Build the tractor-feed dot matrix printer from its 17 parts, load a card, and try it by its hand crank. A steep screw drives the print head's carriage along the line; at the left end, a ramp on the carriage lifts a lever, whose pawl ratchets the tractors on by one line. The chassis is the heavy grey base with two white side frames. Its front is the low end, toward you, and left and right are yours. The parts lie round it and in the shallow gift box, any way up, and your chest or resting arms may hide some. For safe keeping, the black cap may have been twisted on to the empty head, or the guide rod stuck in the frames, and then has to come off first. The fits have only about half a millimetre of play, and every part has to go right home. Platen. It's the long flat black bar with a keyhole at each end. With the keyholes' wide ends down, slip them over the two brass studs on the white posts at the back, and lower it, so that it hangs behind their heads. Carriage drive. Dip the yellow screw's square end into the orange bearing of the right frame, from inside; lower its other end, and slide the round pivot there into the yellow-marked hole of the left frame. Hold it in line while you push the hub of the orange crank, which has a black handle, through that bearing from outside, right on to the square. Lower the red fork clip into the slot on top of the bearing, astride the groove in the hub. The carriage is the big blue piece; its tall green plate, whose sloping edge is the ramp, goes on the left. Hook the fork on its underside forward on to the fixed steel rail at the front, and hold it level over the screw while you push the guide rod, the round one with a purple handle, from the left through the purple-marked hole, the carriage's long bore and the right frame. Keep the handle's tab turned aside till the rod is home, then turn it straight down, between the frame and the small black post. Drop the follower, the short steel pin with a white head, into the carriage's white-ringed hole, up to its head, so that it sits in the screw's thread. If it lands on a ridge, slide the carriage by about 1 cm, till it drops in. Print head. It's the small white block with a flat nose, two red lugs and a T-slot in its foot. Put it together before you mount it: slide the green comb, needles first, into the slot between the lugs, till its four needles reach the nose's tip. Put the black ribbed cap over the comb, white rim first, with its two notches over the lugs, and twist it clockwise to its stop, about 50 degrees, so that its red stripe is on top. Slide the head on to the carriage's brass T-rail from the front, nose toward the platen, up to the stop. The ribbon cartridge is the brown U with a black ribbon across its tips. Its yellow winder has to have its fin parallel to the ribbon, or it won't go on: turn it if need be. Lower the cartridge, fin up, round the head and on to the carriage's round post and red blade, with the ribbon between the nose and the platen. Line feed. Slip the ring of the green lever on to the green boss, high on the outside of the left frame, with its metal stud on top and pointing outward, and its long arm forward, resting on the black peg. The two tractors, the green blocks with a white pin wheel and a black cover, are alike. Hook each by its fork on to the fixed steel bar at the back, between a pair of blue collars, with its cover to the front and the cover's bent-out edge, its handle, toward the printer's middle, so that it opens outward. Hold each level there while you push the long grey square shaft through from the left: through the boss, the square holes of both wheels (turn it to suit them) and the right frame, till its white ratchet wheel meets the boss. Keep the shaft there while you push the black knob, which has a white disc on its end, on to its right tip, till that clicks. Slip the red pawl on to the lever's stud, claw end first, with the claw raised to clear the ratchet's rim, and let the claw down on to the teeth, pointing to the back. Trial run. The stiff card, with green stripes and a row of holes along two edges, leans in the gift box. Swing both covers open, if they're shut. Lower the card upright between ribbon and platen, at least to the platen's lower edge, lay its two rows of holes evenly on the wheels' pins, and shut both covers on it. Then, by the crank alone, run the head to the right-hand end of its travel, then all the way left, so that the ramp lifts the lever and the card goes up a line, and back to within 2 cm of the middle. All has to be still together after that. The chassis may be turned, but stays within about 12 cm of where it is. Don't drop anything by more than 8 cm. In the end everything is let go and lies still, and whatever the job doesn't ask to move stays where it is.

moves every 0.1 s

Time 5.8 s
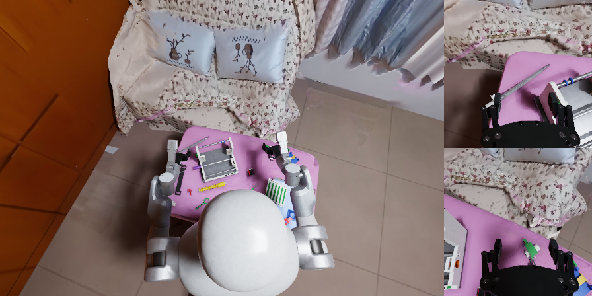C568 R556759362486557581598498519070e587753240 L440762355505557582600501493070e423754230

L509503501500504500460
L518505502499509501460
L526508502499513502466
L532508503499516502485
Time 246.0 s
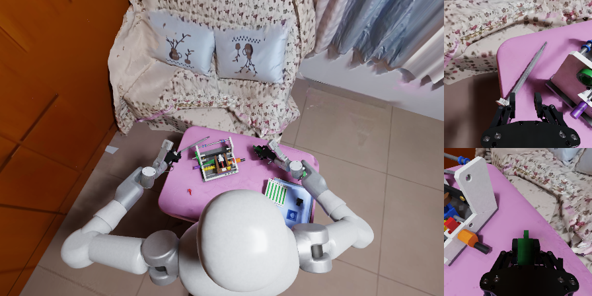C568 R541790366437545563571500571022e618729260 L431780359533562571589505455028e379703248

R467488480501498502490 L484519503497511502500
R480494487 L488511503499506502500
R479492486 L490511501498506502500
R476489485500501501490 L489513500497510502500
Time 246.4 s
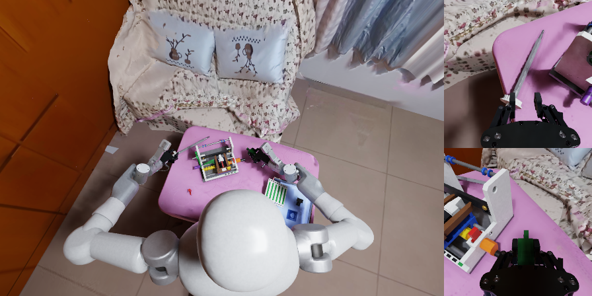C568 R532786361436544563571501571022e618730259 L426785360540565564582506443028e380704251

R468485480e495509491 L484514502497510502500
R479492486e496508492 L489509502498506502500
R479488489500502502490 L490509500498506502500
R476486490500504501490 L489511498497510502500
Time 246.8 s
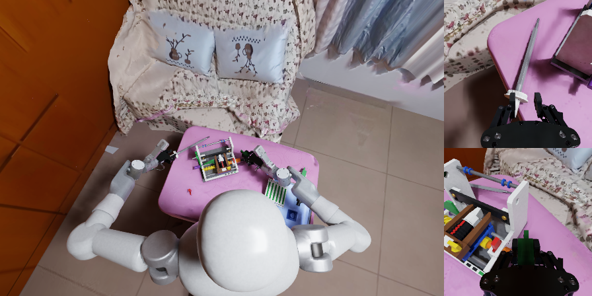C568 R522781356437543565572501569022e616732257 L422789360546568556574506433028e381705254

R467481485500502502490 L485512500496510503500
R479488489 L490507502498506502500
R478488495500502501490 L491506501498506502500
R473487499500505500490 L489509497496509503500
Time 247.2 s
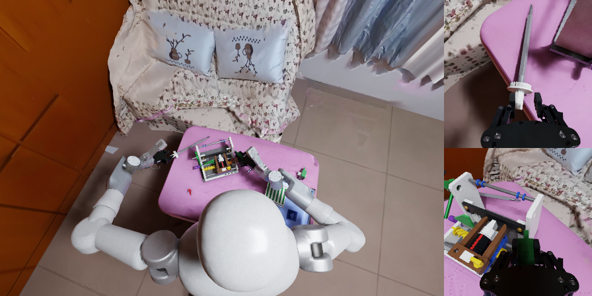C568 R513777354440543567575502566022e612736257 L418793360550572548565505424028e383707258

R463480498500504501490 L487509499496510503500
R476486499 L492505501498506502500
R476487502501504501490 L493503501499504501500
R472489505500507500490 L494504498498505501500
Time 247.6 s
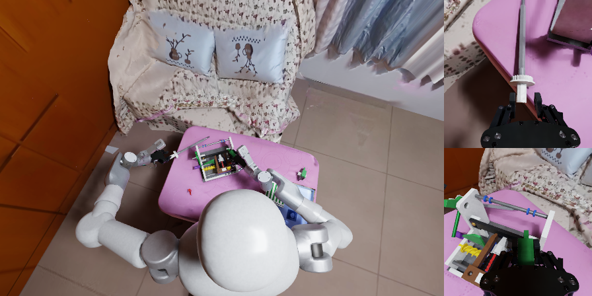C568 R503772355445543571580501561022e603743260 L415795359553575540557504418028e385708263

R461485504500507501490 L491506498498505502500
R476489504500504500490 L495504499499503502500
R475493501499506500490 L497502500
R471496503499511499490e452519500
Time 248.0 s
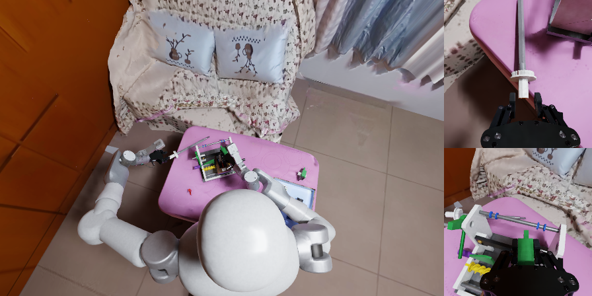C568 R493768357454544577586500551022e589749262 L414796359553576538553505416028e386708265

R460494499499510500490
R465499497498510499490 L499501499
R471502496497510499490 L499501499
R475503495497508500490 Le501505499
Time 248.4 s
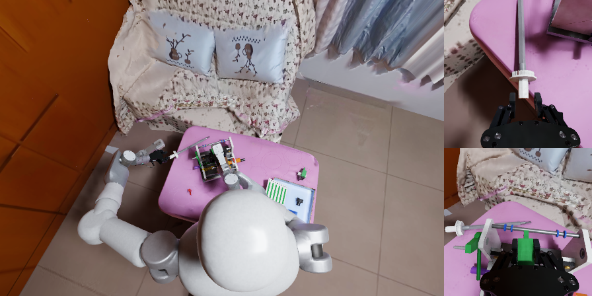C568 R481768357465546582592500539022e570755262 L414796359553576538553505416028e386708265

R480504496498506500490 Le501505498
R488503497499504500490 L501502498
R491503497499503500490 L500503497
R492504498499503499490e491498506 L500502498
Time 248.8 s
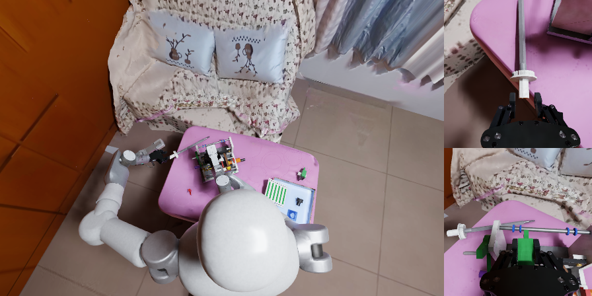C568 R475770356472548583595500532022e561755262 L414795360553576538553505416028e386709264

R491504497499503500490e493497508 L500501498
R493501499500503500490 L500501498
R493502499499502500490 L499501499
R493503498499502500490 L499502499
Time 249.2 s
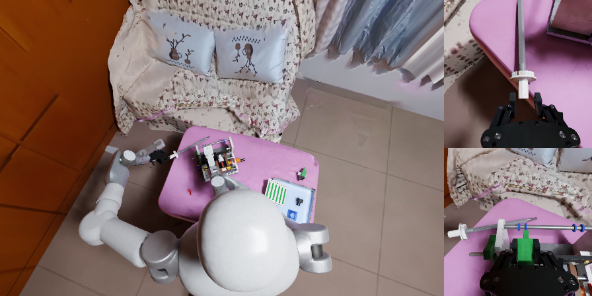C568 R472771355475549583596501529022e558755264 L414795359553576538553505416028e386709264

R494503499499503499490 L499502499
R496501499e499497511 L500501499
R498500499e504497511 L499501498
R501498502 L499501498
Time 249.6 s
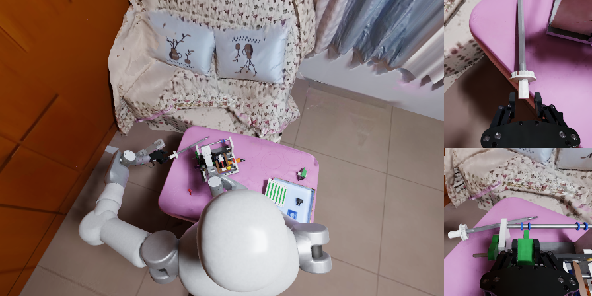C568 R471772355477550583596500527022e556754266 L414795359553576537553505415028e386709264

L499501499
L499502499
L499502499
L499501499
L499501498
L499501498
L499501498
L500501499
L500501499
L500501499
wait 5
L502507501
L504513503
L508519505
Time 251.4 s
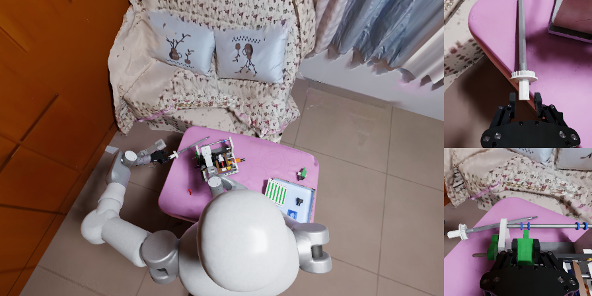C568 R471772355477550583596500527022e557754266 L414799360552576538554505416028e387711265

L509520505501500500500
L508517503
L506515502
L504512503
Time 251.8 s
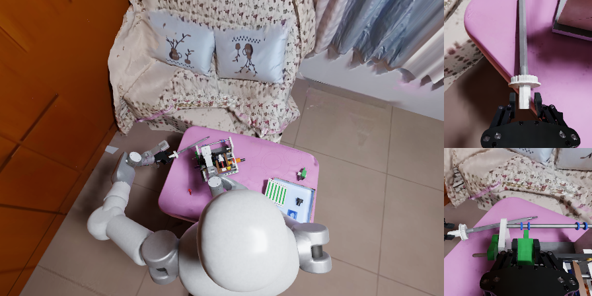C568 R471772355477550583596500527022e557754266 L417804362552576539554506416028e390714268

L505510502
L504509502
L503507501
L503507501
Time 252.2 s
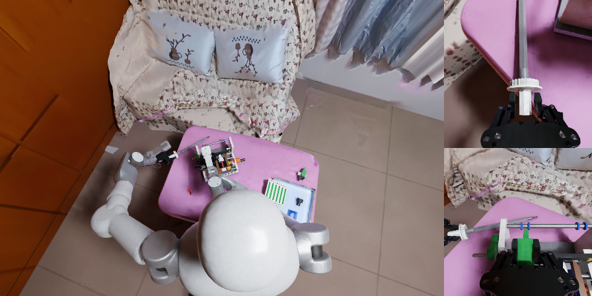C568 R471772355477550583596500527022e557754266 L418808363553576539554505416028e392716270

L502507502
L503508502
L503506501
L502503500
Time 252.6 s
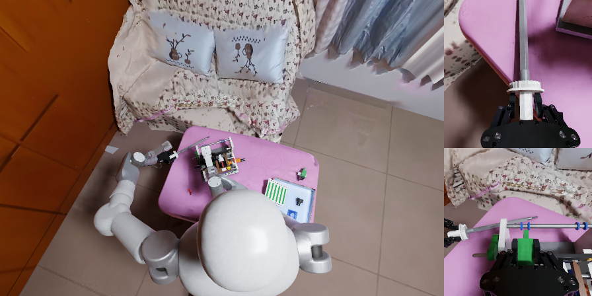C568 R471772355477550583596500527022e557754266 L419810363553576539554505416028e393717271

hold
L500501500500500500472
L501501500500500500472
L501500499500500500482
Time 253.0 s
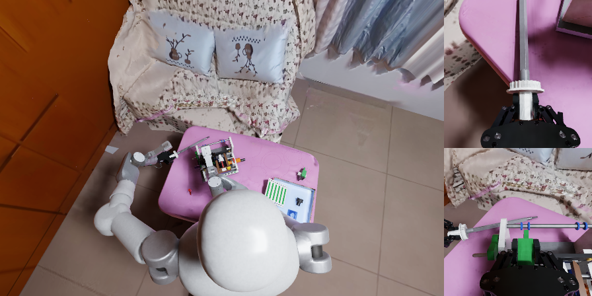C568 R471772355477550583596500527022e557754266 L419810363552576539554505416019e393717271

L501500499500500500482
L500500500500500500482
L499501500
hold
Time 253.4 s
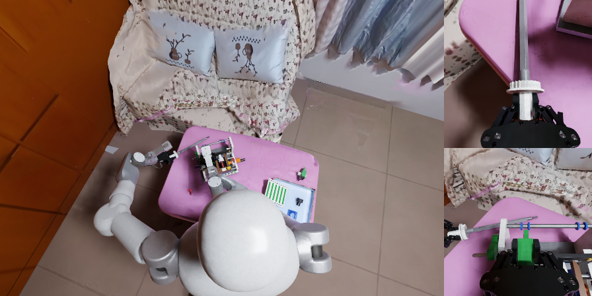C568 R471772355477550583596500527022e557754266 L419810363552576539554506416019e393717271

hold
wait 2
R500504503 L501492500
R499508505 L500483499
R498511506 L493475498505502501490
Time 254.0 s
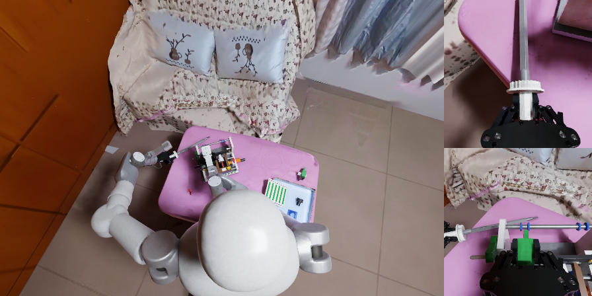C568 R471774356477550584596500526022e557753267 L419807362553576539553506416019e391715269

R498511506e503496511 L486472497508502502490
R498506504e504496512 L477479491512503504490
R501501503 L472484487516505505490
L468490479515505506490
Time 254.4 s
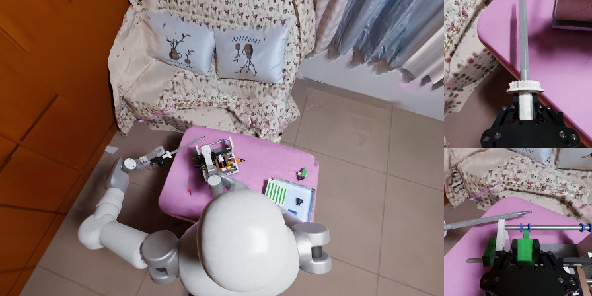C568 R471775358477550584596500527022e558752270 L410798359551570550547525416019e384710260

L468491478515505507490
L480495486509503504490
Re504497508 L482494485508503504490
Re505497509 L478488484514504505490
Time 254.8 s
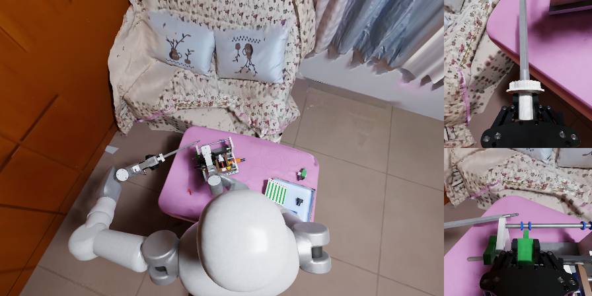C568 R470776357477550583596500527022e558752271 L402795354550563559540543419019e381707252

R500499502 L479492485509502504490
L482493482508503504490
L482485481513506506490
L482491483508503505490
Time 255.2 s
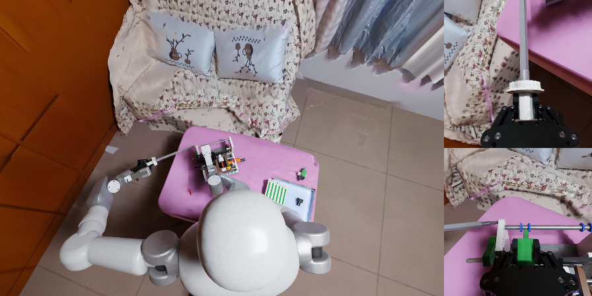C568 R471776358477550584596500527022e559752272 L393790347549557565532558425019e378703245

L489490485507503503490
L494487485510505503490
Re504497506 L490488482509505504490
Re504497507 L495494489504503502490
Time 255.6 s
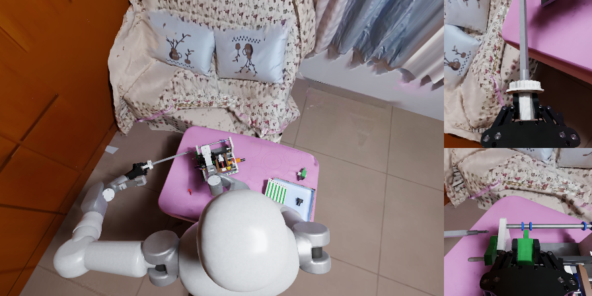C568 R470776357477550583596500527022e559751273 L390786341551552569525568431019e377700241

R501499502 L500494493504502502490
L504492493505503502490
L503492492505504501490
L502493494504503501490
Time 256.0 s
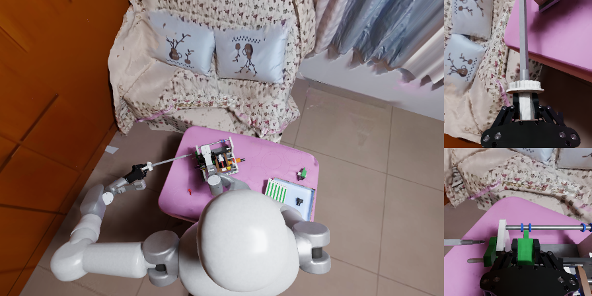C568 R470776358477550583596500527022e559751274 L391783339553548570520573434019e377698239

L501496496
L503497498501501501490
L506498500
L507498501
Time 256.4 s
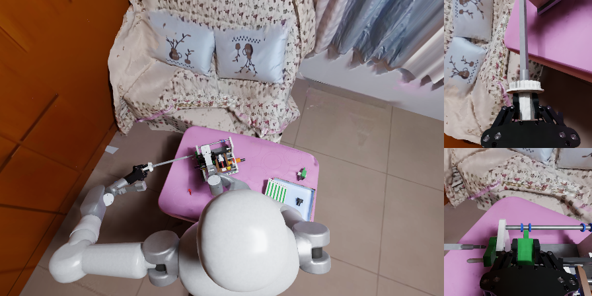C568 R470776358477550583596500527022e559751274 L393783338554548569518574435019e377697238

L506497501501500500490
Re503498504 L503498501
Re503498504
hold
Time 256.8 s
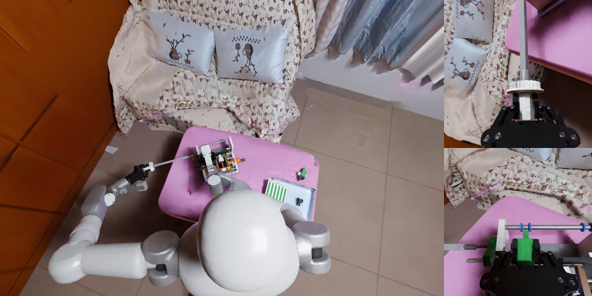C568 R470776358477550583596500527022e560750275 L394782338554547570518574435019e377697238

hold
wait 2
R500500500499500499490
R499500503
R498499506
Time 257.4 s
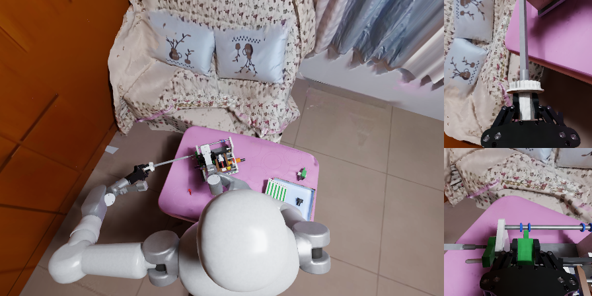C568 R470776358478551583596499527022e559750275 L394782338554547570518574436019e377697238

R498499504
R498499504
R497499506
R498498505
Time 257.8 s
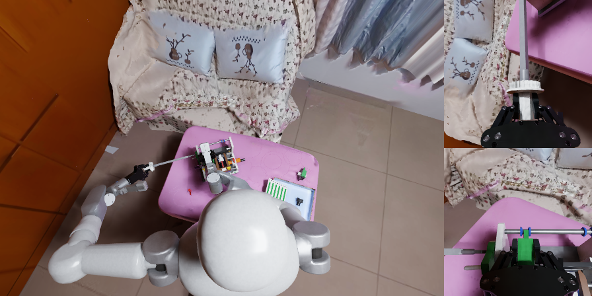C568 R470776360477551583596499527022e558749276 L394782338554547570518574436019e377697238

R498499505
R498500506
R498500506
R499500503e501496507
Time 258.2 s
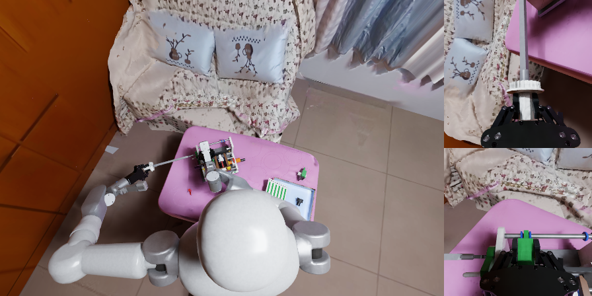C568 R469776362477551583596499527022e558749277 L394782338554547570518574436019e377697238

Re502497506
hold
hold
hold
L500500500498500499490
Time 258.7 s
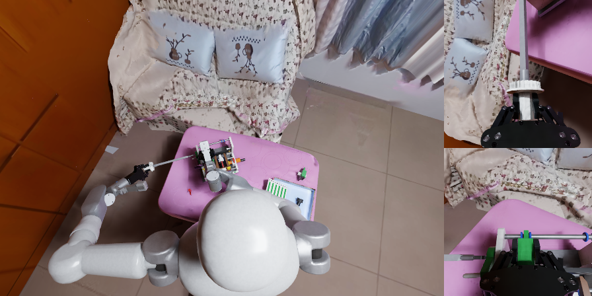C568 R469776362477551583596499527022e558748279 L394782338554548569519574435019e377697238

L500500500496501498490
L500499501495501498490
L501498502495500498490
L501498503495500498490
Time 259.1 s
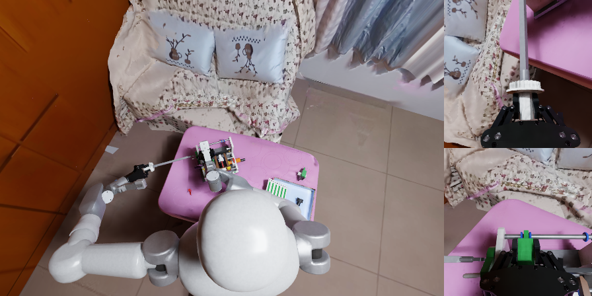C568 R469776362477551583596499527022e558748279 L394782338556552565520568429019e377697239

L501499502495500498490
L501499503495500498490
L501499502495501498490
L501498503496501498490
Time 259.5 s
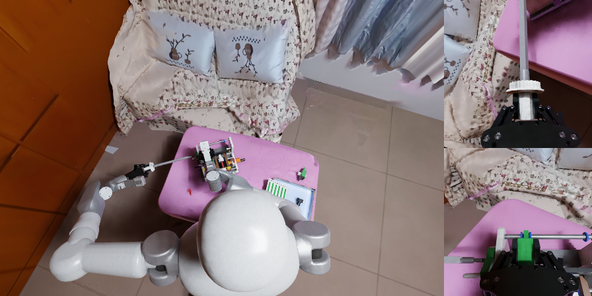C568 R469776362477551583596499527022e558748279 L395782338557555561521561424019e377697240

L501498503495500498490
L502499503497500499490
L504499503
L505500502
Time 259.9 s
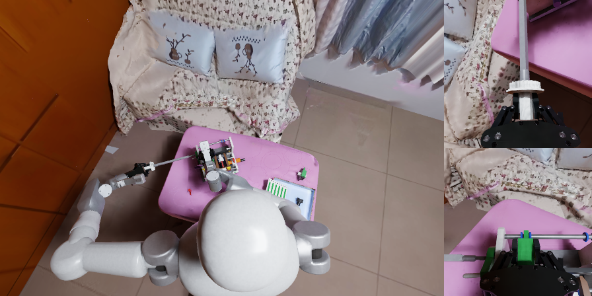C568 R469776362477551583596499527022e558748279 L395782339558557559522558422019e377697240

L506500502
L506500503
L507500503
L505499503
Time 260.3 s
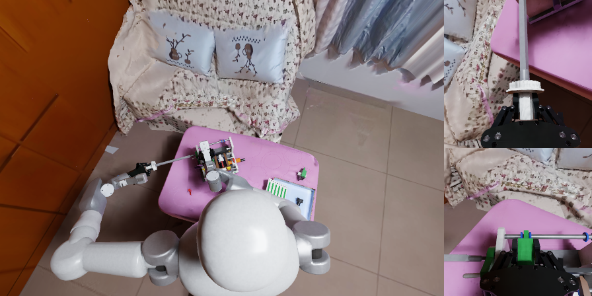C568 R469776362477551583596499527022e558748279 L398782339558557559522558422019e377697240

L506499502
L507499503
L508499503
L506499503
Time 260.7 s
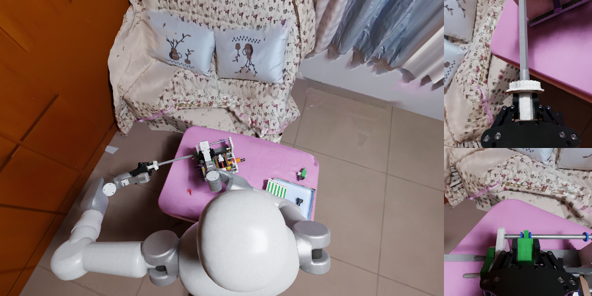C568 R469776362477551583596499527022e558748279 L400782340558557559522558422019e377697240

L507499503
L508499503
L508499503
L507499502
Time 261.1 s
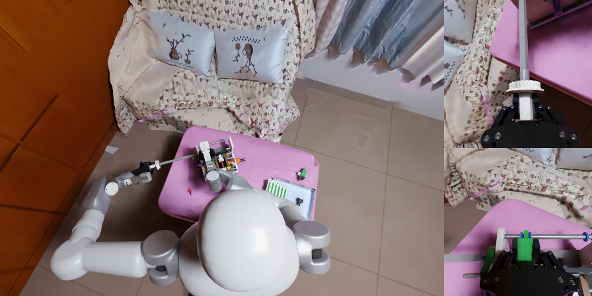C568 R469776362477551583596499527022e558748279 L403782341558557559522558422019e377697240

L507499503
L508499503
L508499503
L507499503
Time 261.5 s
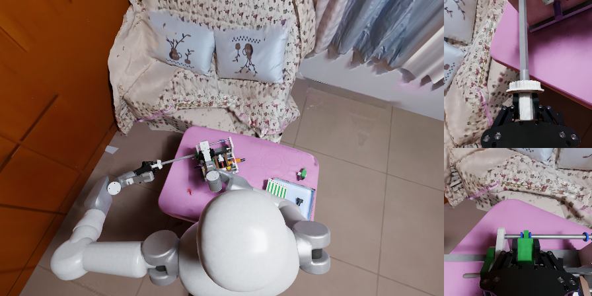C568 R469776362477551583596499527022e558748279 L405782341558557559522558422019e377697240

L507499503
L508499503
L509499503
L508500503
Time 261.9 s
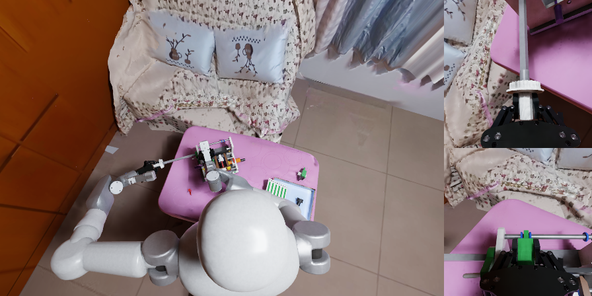C568 R469776362477551583596499527022e558748279 L408782342558557559522558422019e377698241

L508500503
L508500503
L509499502
L508499502
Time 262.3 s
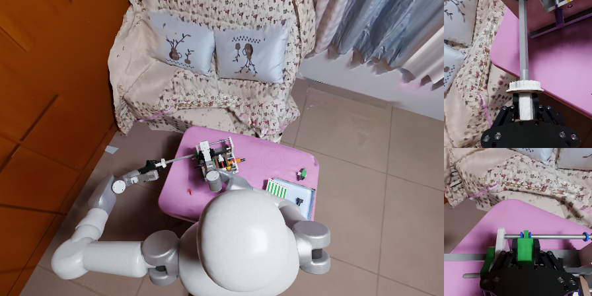C568 R469776362477551583596499527022e558748279 L410782343558557559522558422019e377698241

L507499502
L507500503
L509500503
L508500502
